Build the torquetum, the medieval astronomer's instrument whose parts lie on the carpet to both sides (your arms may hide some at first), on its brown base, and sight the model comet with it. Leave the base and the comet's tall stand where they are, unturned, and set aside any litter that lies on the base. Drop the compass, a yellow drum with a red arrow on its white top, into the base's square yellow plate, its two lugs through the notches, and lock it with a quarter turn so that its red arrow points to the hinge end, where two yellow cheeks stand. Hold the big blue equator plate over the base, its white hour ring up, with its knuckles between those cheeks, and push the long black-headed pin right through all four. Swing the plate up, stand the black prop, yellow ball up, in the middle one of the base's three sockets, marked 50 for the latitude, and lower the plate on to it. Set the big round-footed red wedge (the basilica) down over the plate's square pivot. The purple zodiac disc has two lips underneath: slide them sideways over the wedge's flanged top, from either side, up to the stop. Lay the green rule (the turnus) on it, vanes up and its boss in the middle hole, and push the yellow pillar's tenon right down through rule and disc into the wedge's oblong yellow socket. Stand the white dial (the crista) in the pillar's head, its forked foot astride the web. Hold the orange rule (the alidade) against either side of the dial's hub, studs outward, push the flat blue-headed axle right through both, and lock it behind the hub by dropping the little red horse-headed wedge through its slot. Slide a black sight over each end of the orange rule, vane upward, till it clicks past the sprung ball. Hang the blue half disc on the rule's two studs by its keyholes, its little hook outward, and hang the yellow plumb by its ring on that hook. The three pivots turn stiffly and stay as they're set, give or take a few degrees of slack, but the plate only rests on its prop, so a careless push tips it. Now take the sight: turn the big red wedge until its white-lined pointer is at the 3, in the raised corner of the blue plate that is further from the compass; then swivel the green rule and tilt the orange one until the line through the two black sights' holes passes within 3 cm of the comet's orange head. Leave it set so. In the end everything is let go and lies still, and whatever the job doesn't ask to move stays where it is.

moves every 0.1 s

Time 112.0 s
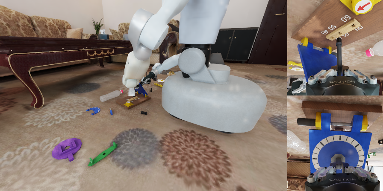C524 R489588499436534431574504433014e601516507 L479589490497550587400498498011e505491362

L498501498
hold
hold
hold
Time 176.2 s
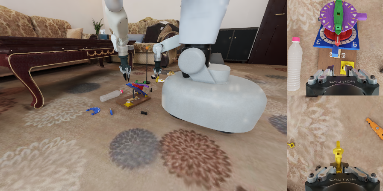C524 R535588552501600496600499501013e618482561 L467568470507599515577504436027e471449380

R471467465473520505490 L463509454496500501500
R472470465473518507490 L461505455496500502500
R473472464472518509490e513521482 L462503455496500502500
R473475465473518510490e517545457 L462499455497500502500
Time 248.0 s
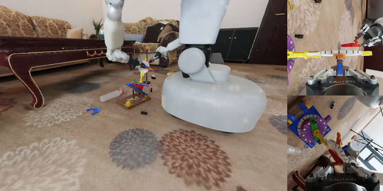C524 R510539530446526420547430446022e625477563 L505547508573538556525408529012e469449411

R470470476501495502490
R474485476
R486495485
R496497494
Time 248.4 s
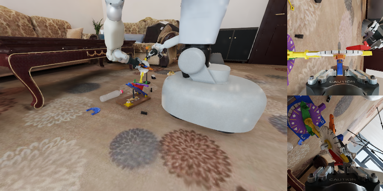C524 R502533523449526418550431447022e620478564 L505547508573538556525408529012e469449411

hold
hold
R499502500498502500490
R499505499498504500490
R499506499498503500490
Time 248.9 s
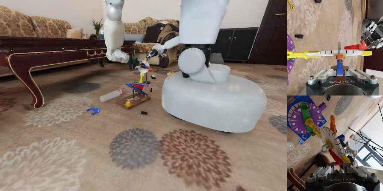C524 R502535523446524419548430447022e621479563 L505547508573538556525408529012e469449411

R499504497498503501490
R498505498498504501490
R500504497
R498501499
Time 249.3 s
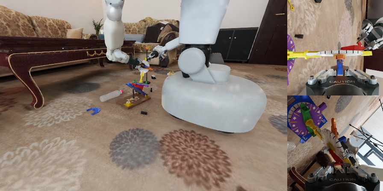C524 R502537522443523421546429447022e623480562 L505547508573538556525408529012e469449411

R497501499
R498502499
R498502498
R498503498
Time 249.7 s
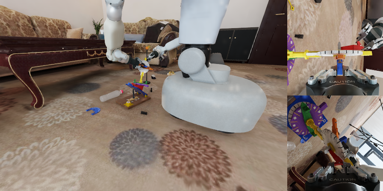C524 R502537522443522421546429447022e622480561 L505547508573538556525408529012e469449411

R498503497
R498505497
R497506496
R498505496
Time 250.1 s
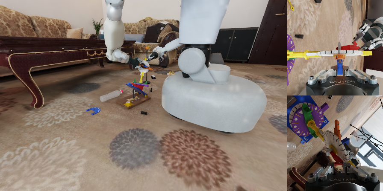C524 R501540522443523421546429447022e621481561 L505547508573538556525408529012e469449411

R498504497
R497505497
R498504497
R498503497
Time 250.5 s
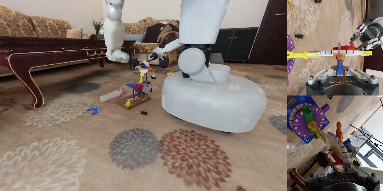C524 R501541521443523421546429447022e620482560 L505547508573538556525408529012e469449411

R498503498
R498504497
R500500500
R500500500
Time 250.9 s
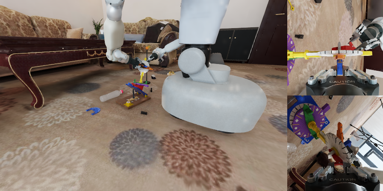C524 R500542521443522421546429447022e620483560 L505547508573538556525408529012e469449411

hold
hold
R500500500500500500514
R500500500500500500506
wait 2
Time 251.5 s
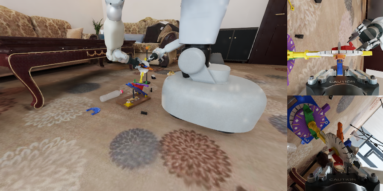C524 R500542521443522421546429447028e620483560 L505547508573538556525408529012e469449411

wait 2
R507497510
R515494521
R524501535506503501500
R530508540512505502500
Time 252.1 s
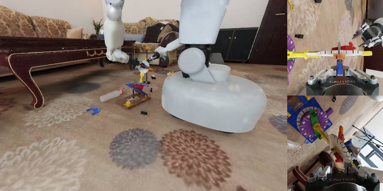C524 R508542530441526423546433442028e626478562 L505547508573538556525408529012e469449411

R531529531518505502500
R527546520522505502500
R526553511522504501514
R525554510521504501514
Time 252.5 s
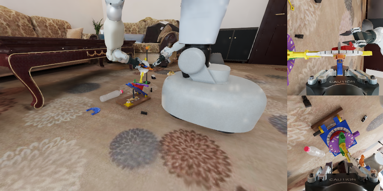C524 R518561540435547440542457420035e637473562 L505547508573538556525408529012e469449411

R522556508520504500510
R521558506520503499500
R517558505521502499500
R514559502521502498500
